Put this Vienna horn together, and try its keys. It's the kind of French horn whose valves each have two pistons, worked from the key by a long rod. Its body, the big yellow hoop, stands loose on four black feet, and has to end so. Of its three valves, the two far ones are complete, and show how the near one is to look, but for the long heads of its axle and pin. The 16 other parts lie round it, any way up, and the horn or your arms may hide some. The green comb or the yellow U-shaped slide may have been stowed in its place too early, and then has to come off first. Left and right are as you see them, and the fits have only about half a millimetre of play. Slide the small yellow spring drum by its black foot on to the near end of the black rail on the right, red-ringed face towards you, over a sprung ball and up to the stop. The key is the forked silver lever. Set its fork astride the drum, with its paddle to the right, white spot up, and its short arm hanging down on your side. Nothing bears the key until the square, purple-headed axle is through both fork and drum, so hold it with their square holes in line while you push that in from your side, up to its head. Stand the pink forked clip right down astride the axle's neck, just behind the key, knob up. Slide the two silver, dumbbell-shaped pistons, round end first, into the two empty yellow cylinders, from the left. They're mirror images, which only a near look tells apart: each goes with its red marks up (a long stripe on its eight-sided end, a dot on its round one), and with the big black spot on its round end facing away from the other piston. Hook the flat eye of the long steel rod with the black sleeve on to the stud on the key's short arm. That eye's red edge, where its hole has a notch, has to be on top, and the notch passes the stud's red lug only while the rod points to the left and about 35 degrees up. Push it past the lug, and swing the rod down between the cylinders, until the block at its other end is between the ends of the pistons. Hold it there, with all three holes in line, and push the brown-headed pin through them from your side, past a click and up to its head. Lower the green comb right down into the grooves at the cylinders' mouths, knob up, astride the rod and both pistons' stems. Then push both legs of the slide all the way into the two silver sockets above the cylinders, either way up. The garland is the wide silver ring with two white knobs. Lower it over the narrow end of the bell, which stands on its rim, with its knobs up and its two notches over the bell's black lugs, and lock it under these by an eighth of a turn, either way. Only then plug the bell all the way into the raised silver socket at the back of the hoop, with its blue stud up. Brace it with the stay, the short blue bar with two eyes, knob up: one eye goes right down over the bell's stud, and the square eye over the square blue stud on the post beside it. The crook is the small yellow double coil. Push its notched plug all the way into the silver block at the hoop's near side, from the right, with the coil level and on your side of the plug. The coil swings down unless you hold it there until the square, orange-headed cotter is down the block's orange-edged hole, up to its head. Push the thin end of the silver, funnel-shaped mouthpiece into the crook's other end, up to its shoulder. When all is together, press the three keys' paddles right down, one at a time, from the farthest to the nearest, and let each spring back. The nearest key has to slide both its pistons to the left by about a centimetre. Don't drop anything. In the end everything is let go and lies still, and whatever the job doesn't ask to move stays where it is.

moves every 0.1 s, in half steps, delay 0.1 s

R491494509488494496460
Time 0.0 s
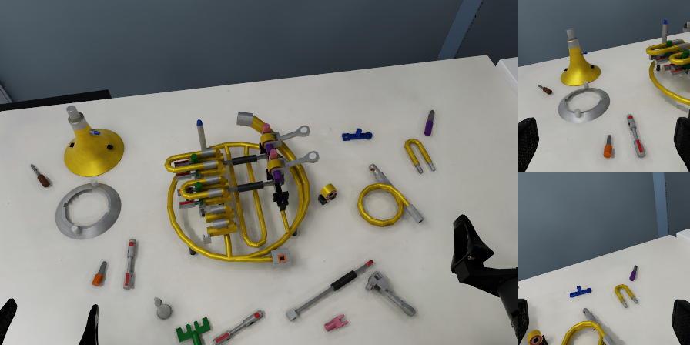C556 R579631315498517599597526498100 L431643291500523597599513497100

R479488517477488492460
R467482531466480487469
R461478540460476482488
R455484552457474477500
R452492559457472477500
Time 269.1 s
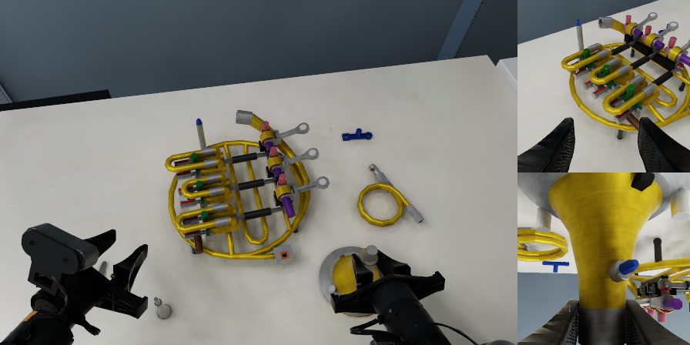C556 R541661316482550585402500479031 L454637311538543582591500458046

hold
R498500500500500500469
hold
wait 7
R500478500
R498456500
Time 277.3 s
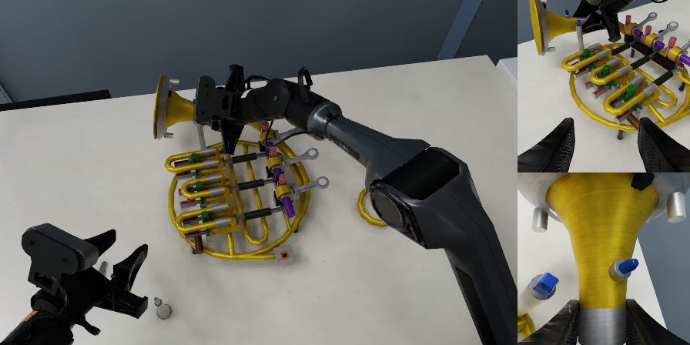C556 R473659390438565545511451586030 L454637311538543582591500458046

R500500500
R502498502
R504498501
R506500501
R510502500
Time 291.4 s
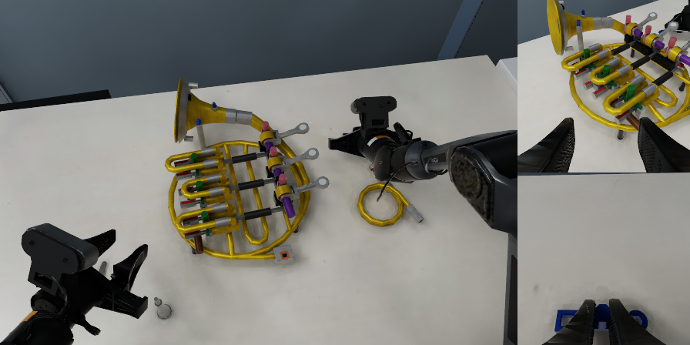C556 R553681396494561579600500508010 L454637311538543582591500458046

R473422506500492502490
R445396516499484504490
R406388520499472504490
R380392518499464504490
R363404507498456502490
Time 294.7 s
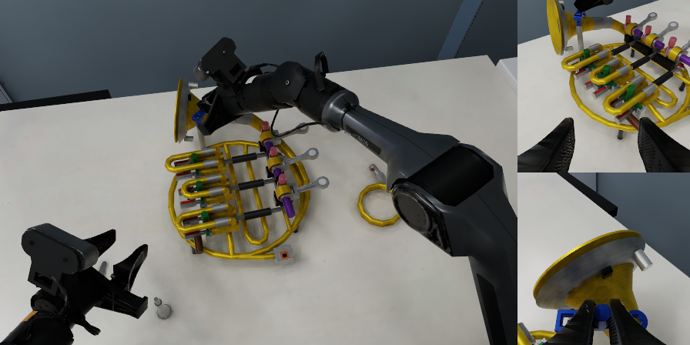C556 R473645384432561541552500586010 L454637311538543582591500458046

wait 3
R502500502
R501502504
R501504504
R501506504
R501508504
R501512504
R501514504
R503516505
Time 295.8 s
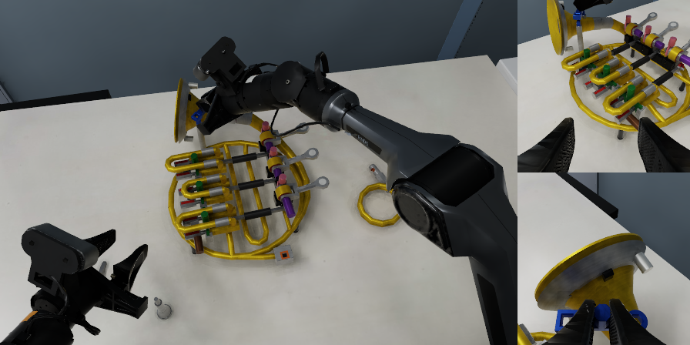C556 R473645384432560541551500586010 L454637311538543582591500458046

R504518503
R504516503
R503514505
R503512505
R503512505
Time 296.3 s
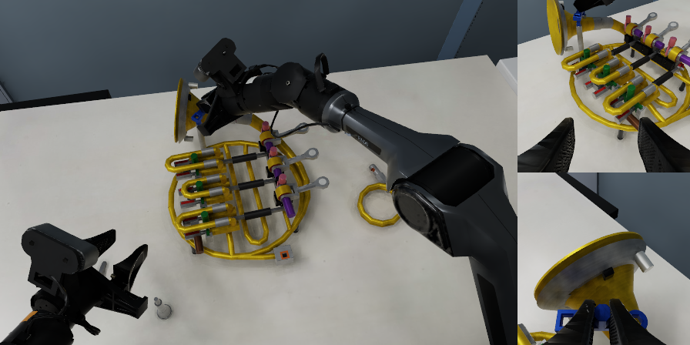C556 R473645384432560541551500586010 L454637311538543582591500458046

R503512505
R502510502
R500506500
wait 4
R498500498498500498490
R498504498
R498506498
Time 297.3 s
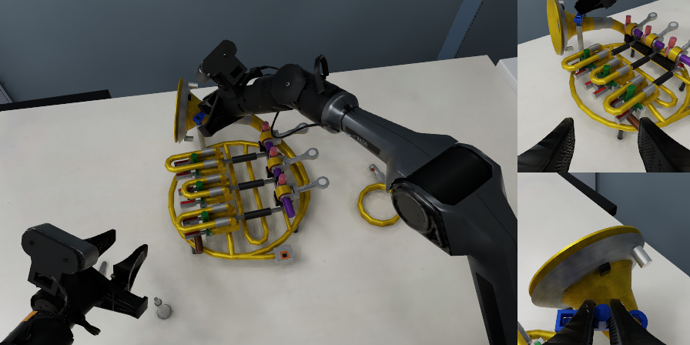C556 R473647384432561541552500585010 L454637311538543582591500458046

R496508497
R498512500
R498516500
R498518500
R498514500
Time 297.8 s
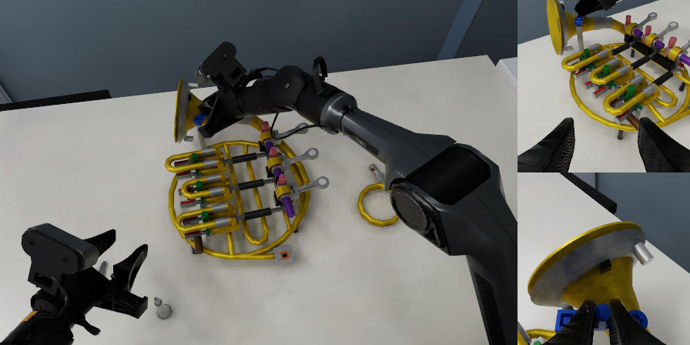C556 R473648384433561541552500585010 L454637311538543582591500458046

R498506498
R498504498
R498504498
R498504498
R498504498
R500500500
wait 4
R500498500
R500498500500500500514
R500498500500500500512
R500498500500500500509
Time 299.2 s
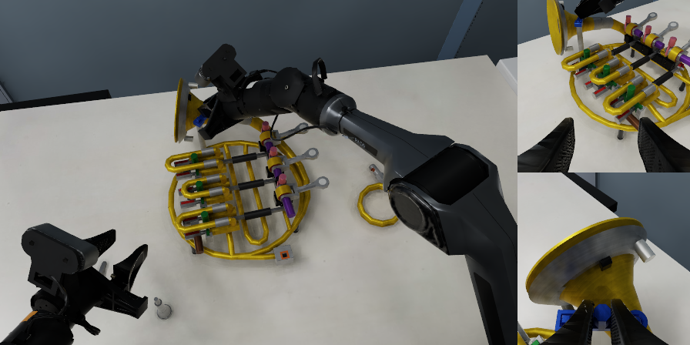C556 R473649384433561541552500585017 L454637311538543582591500458046

hold
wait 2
R505492495
R511488492
R523478485
R531466483
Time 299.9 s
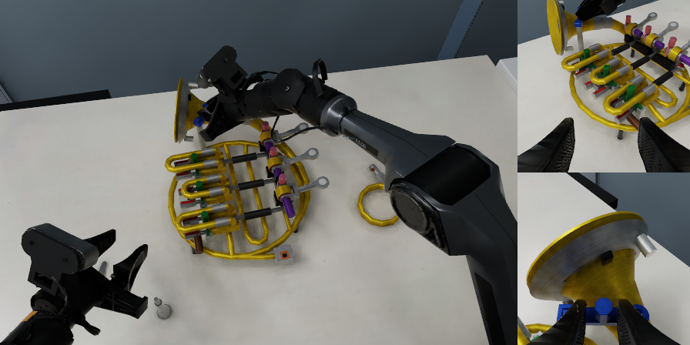C556 R474650383433563540552500585022 L454637311538543582591500458046

R526466490
R517474497
R508484501
R504490499
R504490501
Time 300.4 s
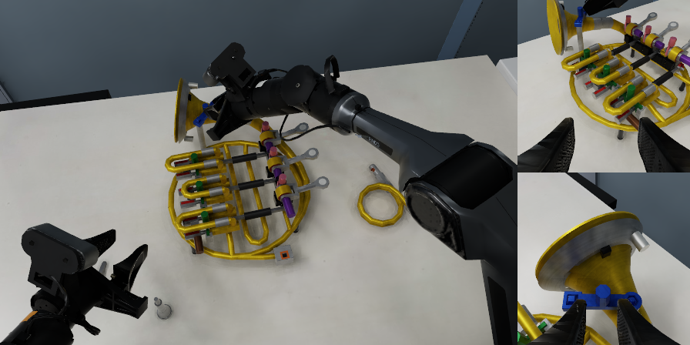C556 R477646382433562541552500585022 L454637311538543582591500458046

R504490501
R504490501
R502492500
hold
hold
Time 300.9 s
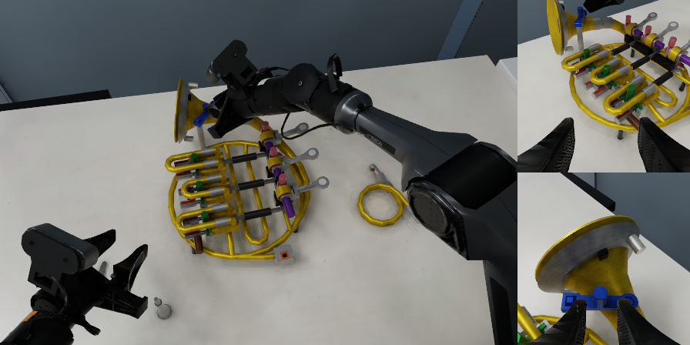C556 R478645382433561541552500585022 L454637311538543582591500458046

hold
R505512481493502495500 L483526495489494506500
R510524461487504492500 L465552488478490511500
R546534455482516483500 L448568486471482516500
R578540456484526475500 L436570484471476518500
R610528471494536473500 L428566485473472516500
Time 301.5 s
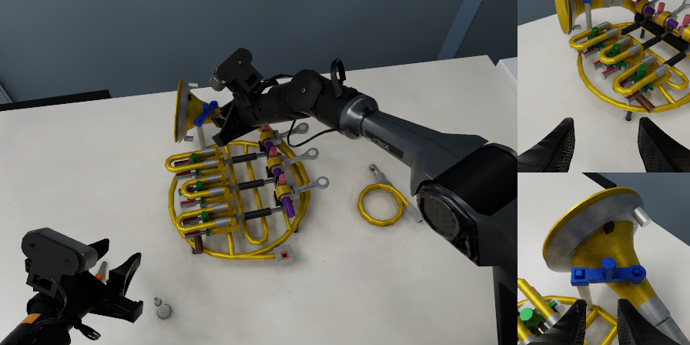C556 R483648376438568539557504582022 L450643309531552579593501462046

R627512490504544474500 L421562488477470519500
R634490499513544480500 L417554489481468517500
R637476505520544487500 L412544492487466518500
R636462495525538496500 L399538500495464519500
R632452482530532505500 L387532509503460521500
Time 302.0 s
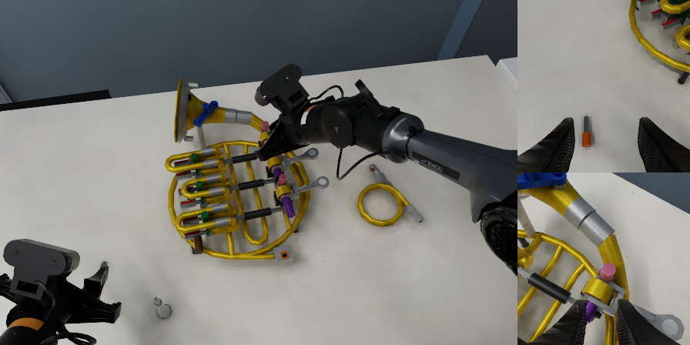C556 R510649372464576555578492563022 L434652308508565576598510481046

R621448462530520513500 L387530513511464522500
R612448447531512519500 L391526513515468521500
R603448435535508520500 L434524510513484510500
R600448429539506520500 L476520508508498499500
R573456422535498522500 L516526502502510488500
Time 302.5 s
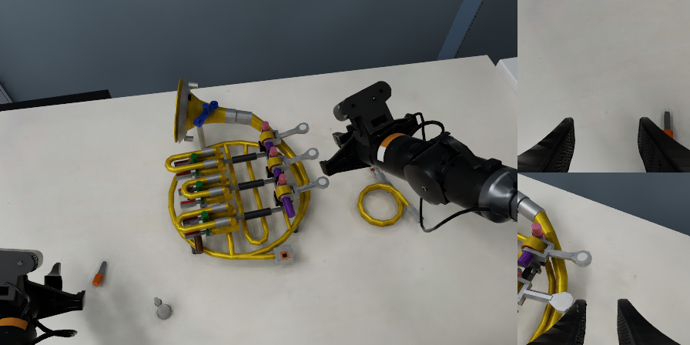C556 R536640361469560574587488547022 L414658310483560578598522504046

R548466416530490525500 L535532499497516483500
R512484413517480523500 L546542491491518478500
R490498409507474521500 L553550484486518475500
R475514403497468518500 L559560473480518475500
R469526398489464517500 L560566467474518474500
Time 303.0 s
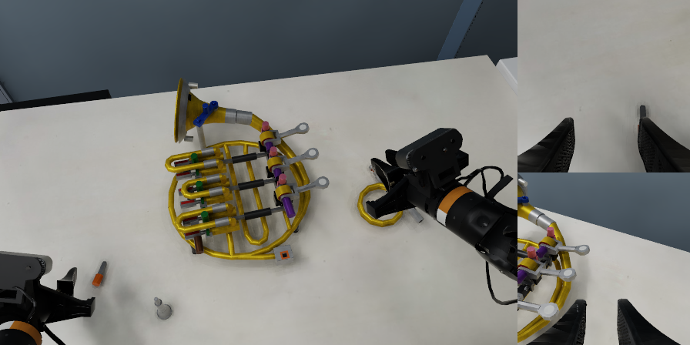C556 R546635344457543579586493551022 L420663310497563577599512494046

R471520412490464511500 L544562477479512480500
R475510427493466505500 L528556490486508488500
R481502454498476502500 L515550504493504495500
R486502475498484502500 L510544514
R490504488498492502500 L507530509
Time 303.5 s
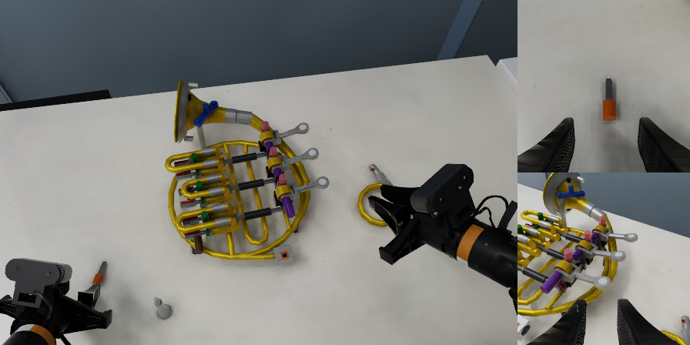C556 R543637330441542569575499566022 L427673308508571570599501487046

R493504493496494501500 L504518503
R493506493 L505510497
R493504495 L507510493
R494502497 L505510493
R496502499 L505510493
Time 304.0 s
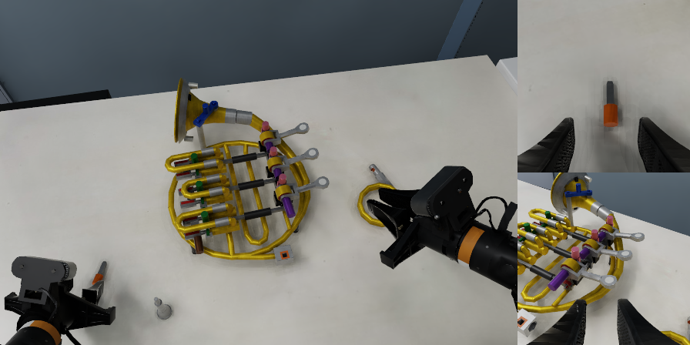C556 R542637329439543567574500568022 L427675309508571570599501487046

L505508495
L503504496
hold
hold
hold
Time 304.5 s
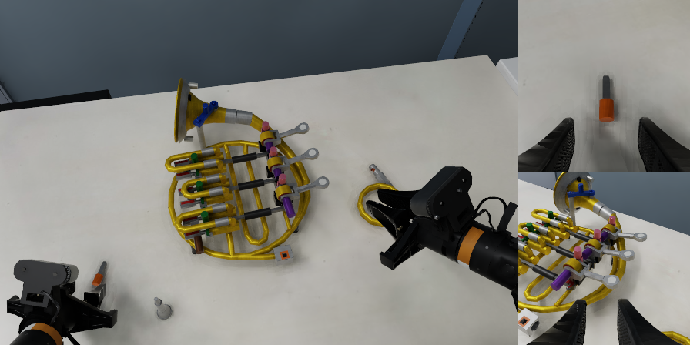C556 R542637329438543566573500568022 L427677309509571570599500487046

hold
L501510506
L502518512
L500516512
L500514514
L500512514
L500512514
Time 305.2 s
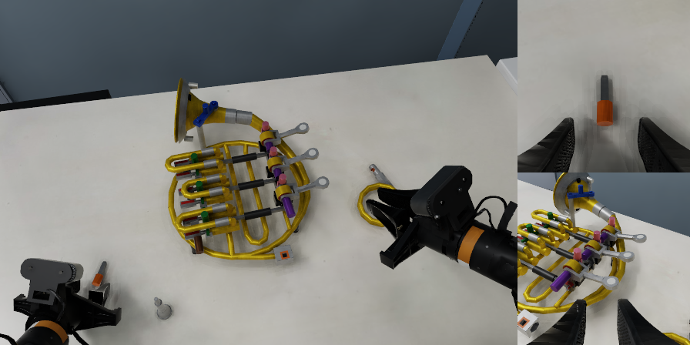C556 R542637329438542566573500568022 L428680310510572569599500487046

L500508514
L499506516504500501482
L499506518504500501482
L499504518504500501490
L498500516
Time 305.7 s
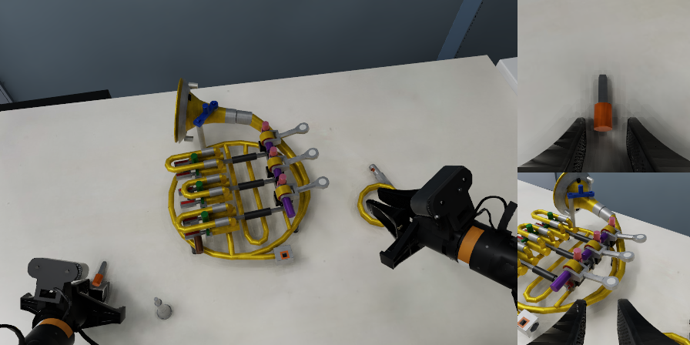C556 R542637329438542566573500568022 L428683312510572569599499487029

L498496514
L498494510
L498494510
L497494508
L497494508
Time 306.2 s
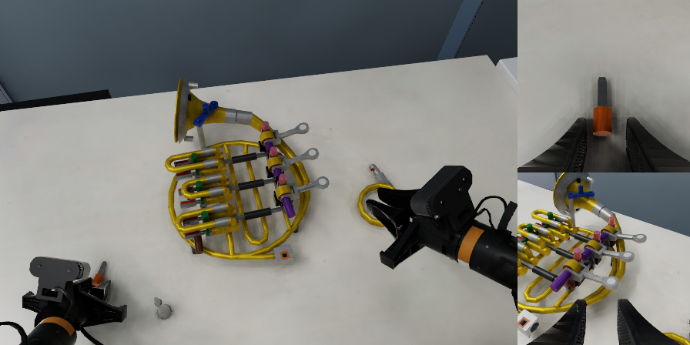C556 R542637329438542566573500568022 L429684312510571569599499486028

L497496506
L497498504
hold
L498500502500500500482
L500500500500500500482
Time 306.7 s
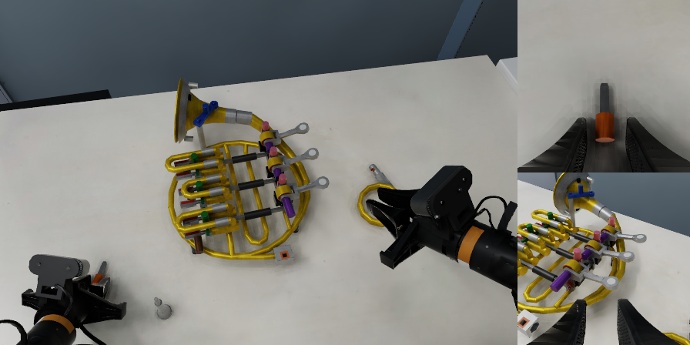C556 R542637329438542566573500568022 L428683313510571570599500486024

L500500500500500500491
hold
hold
hold
L500500498500500500487
L500500498500500500487
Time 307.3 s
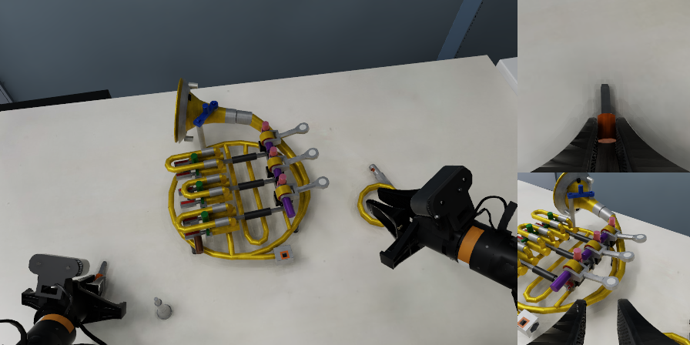C556 R542637329438542566573500568022 L428683314510571570599500486013

L500500500500500500488
L502502498500500500489
L500500500500500500489
L500500500
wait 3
R520494529507512495508 L500478500
R539486559512524488508 L502454500
R569484592514538478500 L525434510507500495490
R590486609511548471500 L549428522513502494490
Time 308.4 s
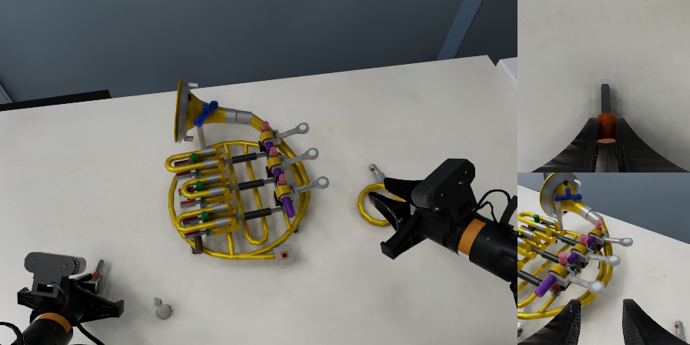C556 R545635334444542572577495563029 L428679313509571570599500487012

R608502610500554464500 L551438522515500496490
R617518603490556458500 L539446520514494498490
R626532585477556454500 L524460512510492500490
R631544569465556452500 L517468505508492501490
R623554542453554454500 L514476498504492501490
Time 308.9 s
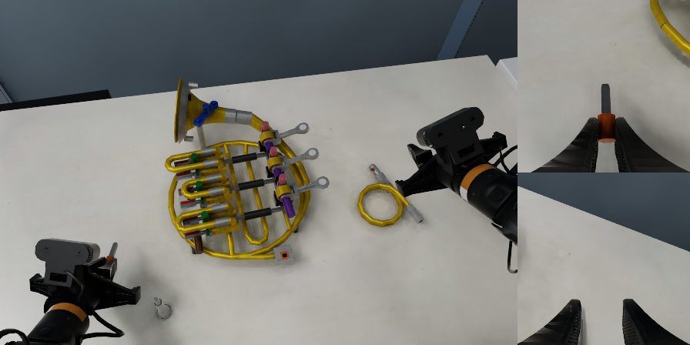C556 R566637356486555582590473534029 L437669316509565576599499488012

R612560522446550455500 L515480492502494500490
R575570487433534465500 L520482487498498500490
R546578463423524476500 L527484484494502497490
R501580439418508491500 L554470478496514489490
R473578427418498503500 L579454474499526482490
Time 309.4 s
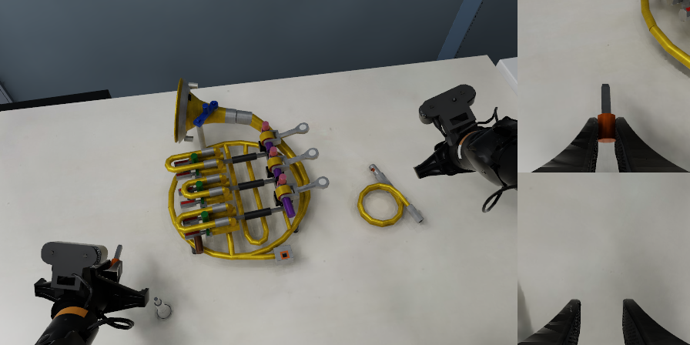C556 R583650358522582552589460524029 L441666314508566575600499490012

R454566430427490511500 L581422474509538481490
R445554435437488516500 L571398475517544484490
R446550447451488519500 L549392485526540492490
R451548454459490518500 L531398497531532495490
R468558471474492512500 L517404507536524500490
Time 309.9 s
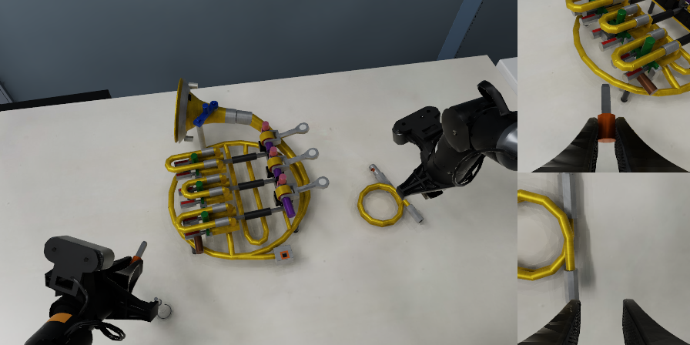C556 R574662347513598513589482542029 L453651309531558575594492467012

R486568484485496506500 L508404511540518502490
R495550491493498503500 L507432509528512502490
R499530492 L507458505516506501490
R500512490 L508478501507504497490
R500506490 L508484499505504497490
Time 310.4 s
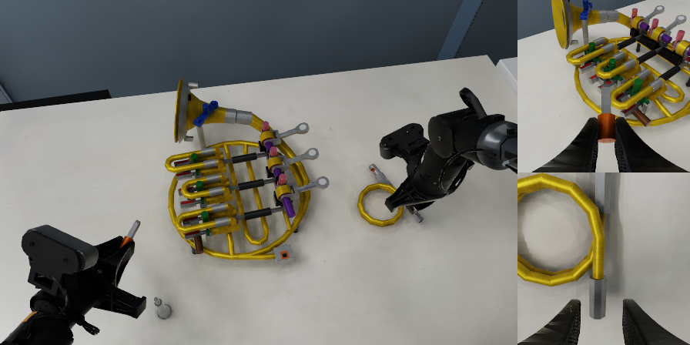C556 R572670346510599506588489546029 L452639311536545582592501460012

R500506488 L508484499505504497490
R500506488 L508484499504504499490
R502504490 L506488499
R501502496 L504492501
hold
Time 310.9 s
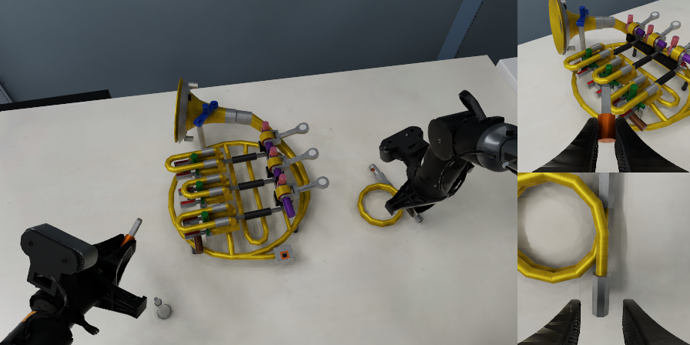C556 R572671345509599505588489546029 L453637311537543582591501458012

hold
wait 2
R502512500
R502522502
R502522502
R502524502
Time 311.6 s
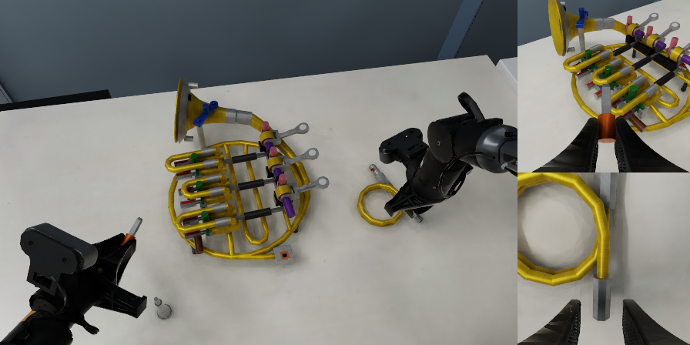C556 R572673345509599505588490546029 L454637311538543582591501458012

R502522502500502500500
R504524503
R504520501
R504520501
R504520501
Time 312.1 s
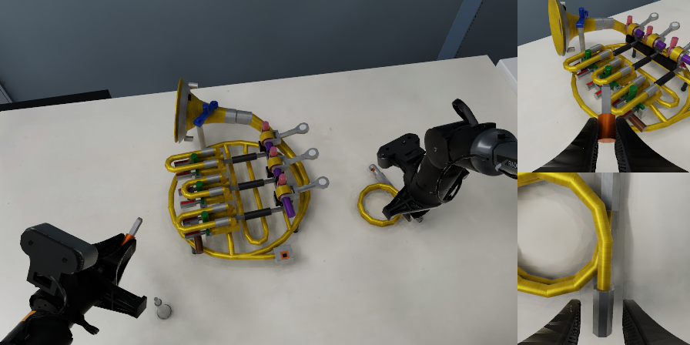C556 R572677345509599505588490546029 L454637311538543582591501458012

R502518500
R502514500
R502508500
R502504500
hold
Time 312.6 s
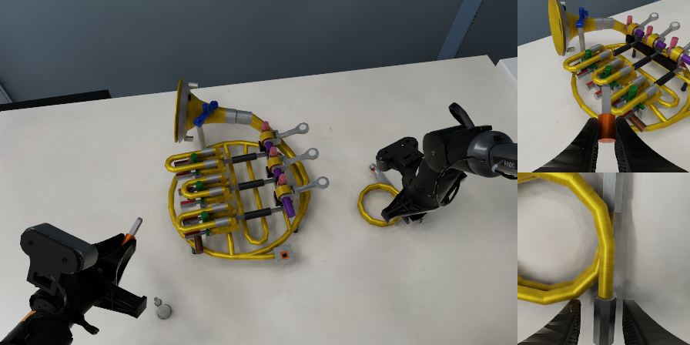C556 R572679345508600505588490546029 L454637311538543582591501458012

hold
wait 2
R502502500500502500482
R502502500500500500482
R502500500500500500491
hold
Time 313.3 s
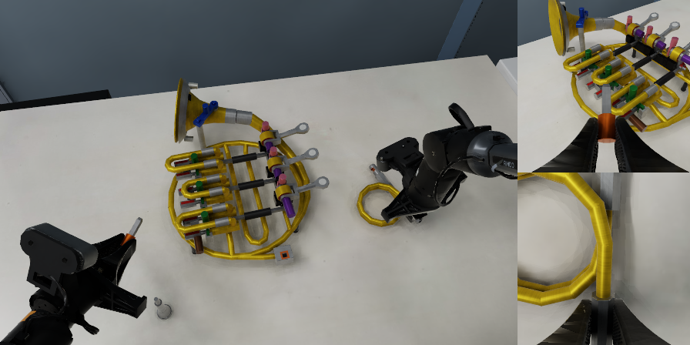C556 R572679345508600505589490545014 L454637311538543582591501458012

hold
hold
R500500500500500500486
R500500500500500500486
R500500500500500500487
hold
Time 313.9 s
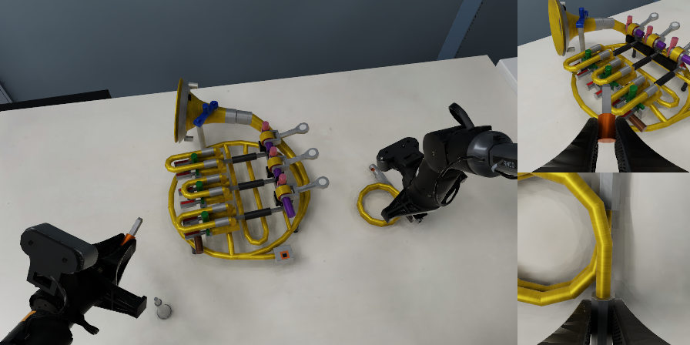C556 R572679345508600505589490545014 L454637311538543582591501458012

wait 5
R500480500
R500460498
R495448495498490500490
R486438498500478500490
R476450498500460502490
R466464495500448502490
R457478489497434504490
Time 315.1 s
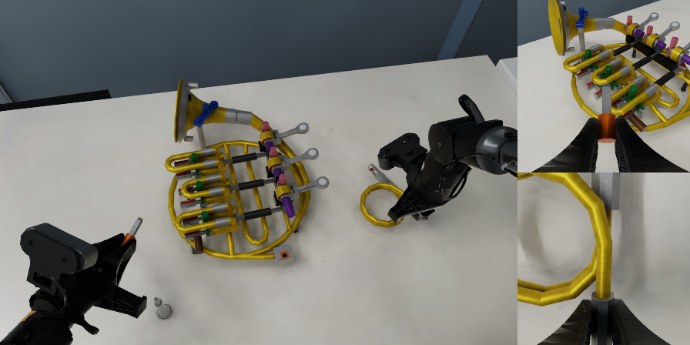C556 R572673343509600503582491556014 L454637311538543582591501458012

R452484486495424503490
R452488480495420503490
R453490476493418503490
R454492472493416503490
R456492473495416503490
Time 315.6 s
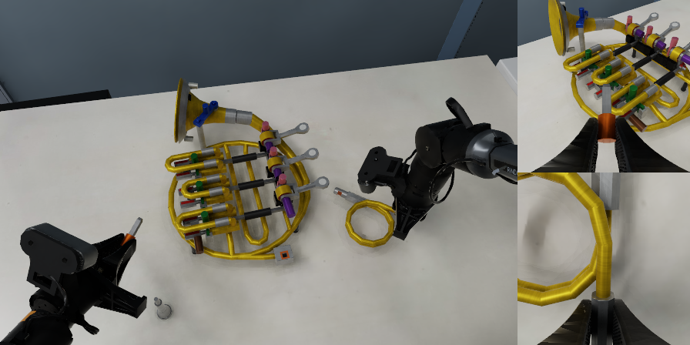C556 R564673340505600503543495590014 L454637311538543582591501458012

R456492471495420505490
R458492473495426505490
R457490475497436506490
R457490475497444506490
R453488476497458504490
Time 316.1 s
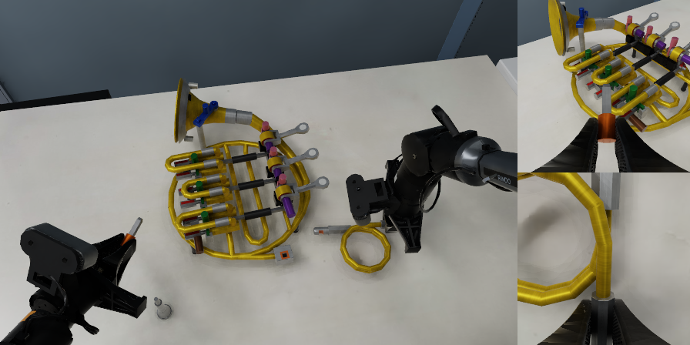C556 R557673336502600501493499600014 L454637311538543582591501458012

R447488477497470504490
R450488480499484504490
R454488487499492504490
R469488493
R480486497
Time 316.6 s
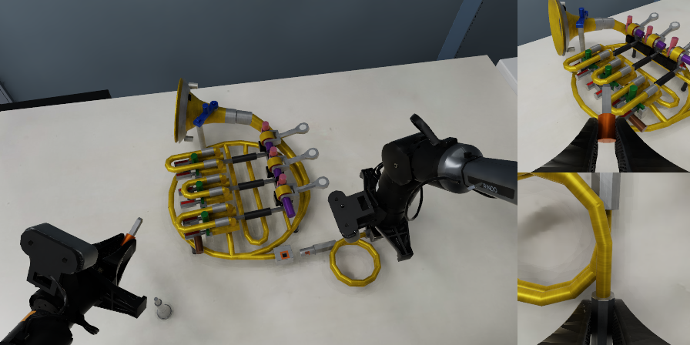C556 R549673332501600500476500597014 L454637311538543582591501458012

R486488500
R488488500
R488488500
R488488500
R490488500
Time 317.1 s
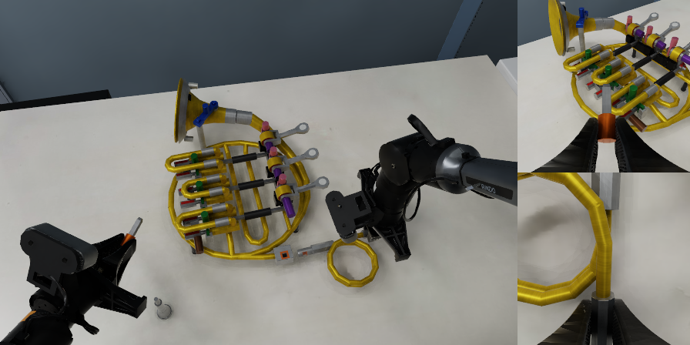C556 R548673332500600500476500597014 L454637311538543582591501458012

R494492501
R496494499
hold
hold
hold
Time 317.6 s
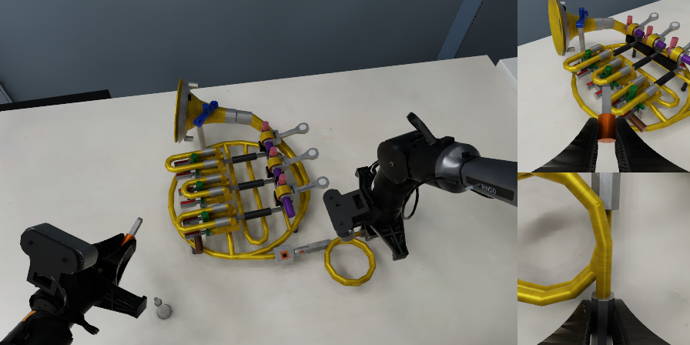C556 R547672332500600500476500597014 L454637311538543582591501458012

hold
hold
hold
hold
R498500500
R496500499
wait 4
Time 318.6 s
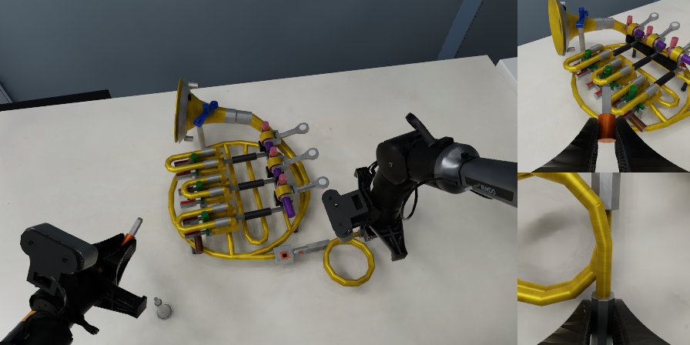C556 R547672332500600500476500597014 L454637311538543582591501458012

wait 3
R498502498
R496502497
R492502497
R492500499
R494500499
hold
hold
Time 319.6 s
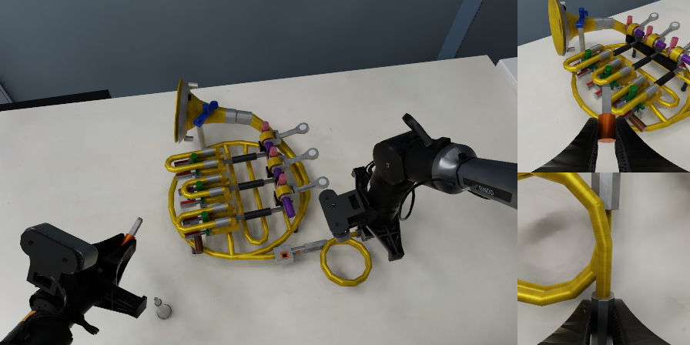C556 R545672332499600500476500597014 L454637311538543582591501458012

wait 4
R498502500
R494502499
R490502498
R488502498
R486502498
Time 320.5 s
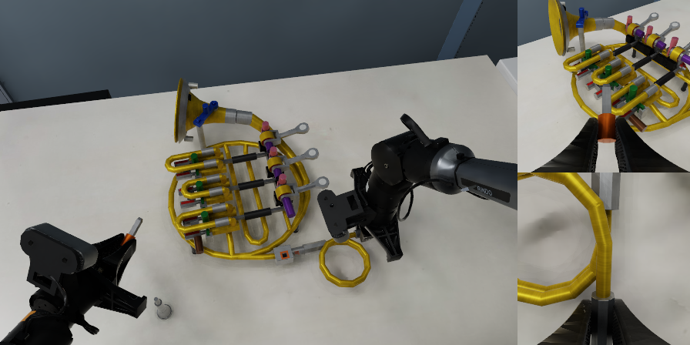C556 R545672332500600500476500597014 L454637311538543582591501458012

R486502498
R486502498
R486502498
R486500498
R486500498
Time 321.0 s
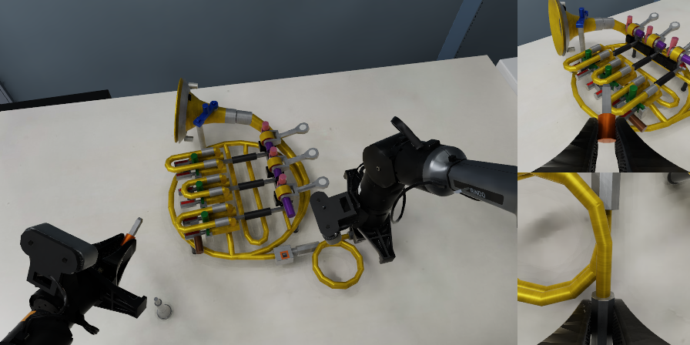C556 R542672331499600500476500597014 L454637311538543582591501458012

R488502498
R490502498
R492500501
R496502501
hold
